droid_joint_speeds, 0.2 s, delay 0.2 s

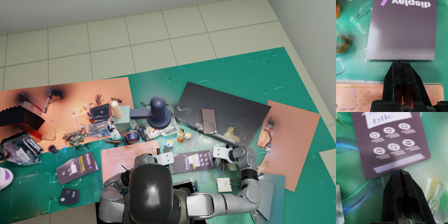R joints -9 -71 15 19 18 -13 73, 201 -259 19, 7 55 -84, 99 -15 -2, 0. L joints -33 16 -51 -33 27 84 -62, 185 -45 16, 9 -56 -82, -99 -17 1, 0. Camera -19 -32 1066, 40 -2 -91, -3 -100 1

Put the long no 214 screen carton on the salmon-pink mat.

[-0.01, 0.02, 0.00, 0.03, -0.02, -0.02, 0.00, 1.00, 0.07, -0.05, 0.00, 0.08, 0.35, -0.10, -0.31, 1.00]
